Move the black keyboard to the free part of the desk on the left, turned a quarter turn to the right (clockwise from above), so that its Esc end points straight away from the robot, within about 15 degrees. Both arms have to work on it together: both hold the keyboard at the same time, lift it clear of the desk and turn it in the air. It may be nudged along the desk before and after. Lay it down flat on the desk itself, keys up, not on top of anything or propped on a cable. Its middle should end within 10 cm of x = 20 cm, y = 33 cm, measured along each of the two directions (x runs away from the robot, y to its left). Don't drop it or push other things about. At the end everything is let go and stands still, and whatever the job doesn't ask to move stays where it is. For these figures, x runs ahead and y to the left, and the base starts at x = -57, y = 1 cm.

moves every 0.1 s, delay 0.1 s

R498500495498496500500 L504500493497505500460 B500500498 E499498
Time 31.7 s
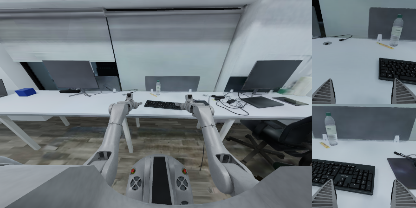C530 R562612442498543590600498503119e553593285 L446611443498544590600499503119e436591285 E500530

R497500490495492500500 L508499485495509500460
R496500482492486499500 L512498475491516502460
R496497477490482498500 L517498468488521502460
R497497471487478496500 L516497460486526505460
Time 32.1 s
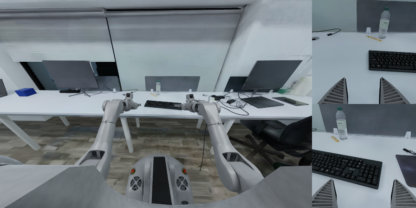C530 R559613437484550585598500519119e562592287 L452612435514553584599498485056e427588286 E500530

R496496467486475494500 L518496454485530507463
R500495467486474492500 L515495452484531511480
R503495467486473491500 L511494453485531513494
R505493469488473489500 L510492456488532514506
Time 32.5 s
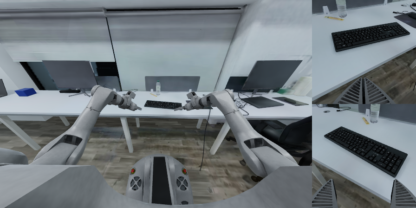C530 R552614422459567562584501554119e585582294 L465613413540572556582498443001e406569293 E500530

R506489474491473488500 L510489460490532514505
R503487476493472488500 L514486462493533515505
R502485479494471488500 L517483465495534515505
R500485481496471488500e511453524 L520483467498535515505e512438528
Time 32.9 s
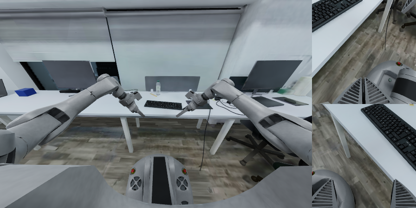C530 R549616406452582530555502584119e600564302 L474616391543588520546497411002e398541304 E500530

R496485483497470488500e505456523 L524484468499535515500e520445527
R495483486499470489500 L526483472502536514500
R493484488501469489500 L531487470503537514500
R490483490503468491500 L532491469505538513500
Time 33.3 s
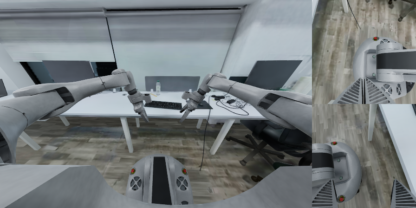C530 R548618395460592503515504599119e602548311 L482616375527596497498497400003e406522314 E500530

R489481494504468492500 L533489471506539512500
R487484495505468492500 L534493471507539510500
R485486495506467492500 L534495472508539509500
R484491494505466494500 L533499472508540508500e536473508
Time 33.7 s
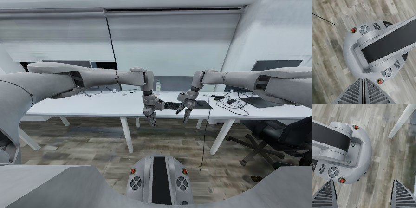C530 R545617388474596490471502596119e599532317 L494615362508600494448500414003e420508321 E500530

R484495493504466495500 L533501472508540507500e538474506
R484497495505466495500 L535501477510540505500
R484500495505466496500 L535503477509540504500
R487503495505466496500 L534506475508540503500
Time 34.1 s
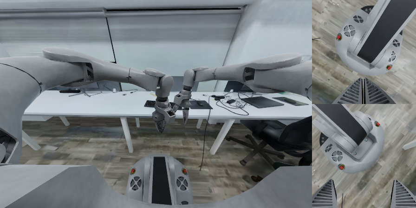C530 R539616385487598486431501572119e591525322 L506617352498600504411500454003e433499323 E500530

R489505495504466497500 L533507475508540502500e533479497
R490506495503470498500e479494508 L528506478507535501500e530475495
R490507495503474498500e482492506 L525500485507530500500
R489499499503481499500 L519501489505523500500
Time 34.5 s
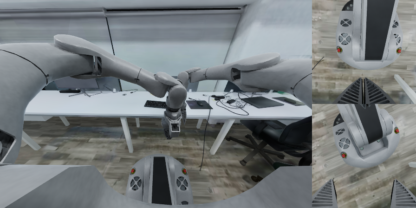C530 R536619383497599488407501537119e584524325 L518619344501599515400500504003e444494323 E500530

R493499500502486499500 L514503490503517500500e518484494
R498501500501492500500 L507502495502509500500e513485494
R498501499500497500500e498494501 L503497499501503500500
Re499494500 L501499499
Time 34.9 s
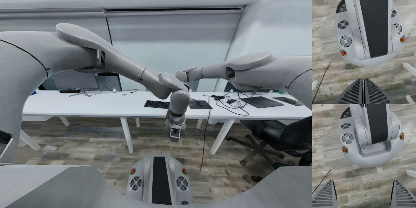C530 R534620382499599490402501521119e580523326 L523620341504598519403500523003e449489322 E500530

R498497502
R497498501
R497498500
hold
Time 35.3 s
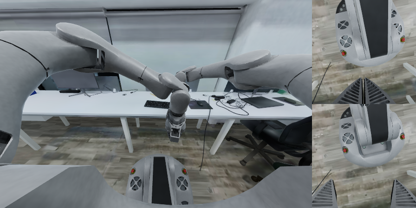C530 R534620383500599490402502521119e579522327 L523620341504598519403500523003e449489322 E500530

hold
B505500501
B510500501
B515501501
B519501501
B522501501
B523501501
